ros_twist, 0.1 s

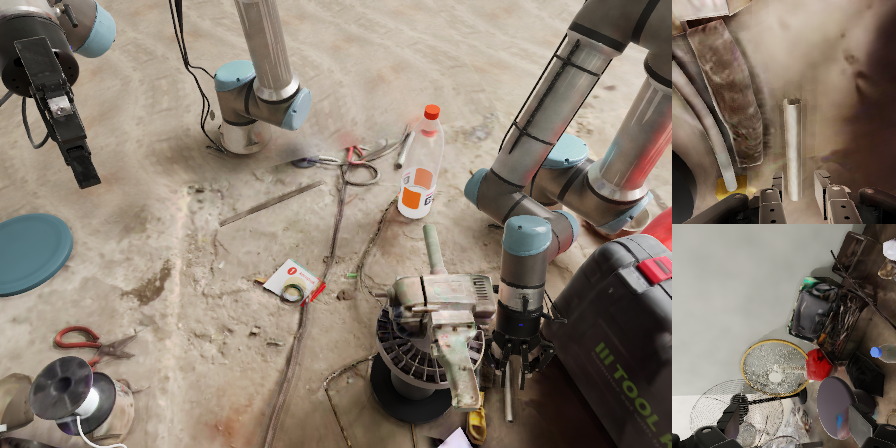R 690 -135 605, 57 74 -37, -13 -36 -92, 88. L 487 423 48, 47 23 -85, -18 97 16, 30. Camera 926 230 943, -59 -23 -78, -36 93 0

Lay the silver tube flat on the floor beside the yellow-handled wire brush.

right_twist: {linear: {x: 0.000, y: 0.000, z: 0.000}, angular: {x: 0.00, y: 0.00, z: 0.00}}
right_gripper: {position: 0.087}
left_twist: {linear: {x: 0.001, y: -0.001, z: 0.166}, angular: {x: 0.00, y: 0.00, z: 0.00}}
left_gripper: {position: 0.030}
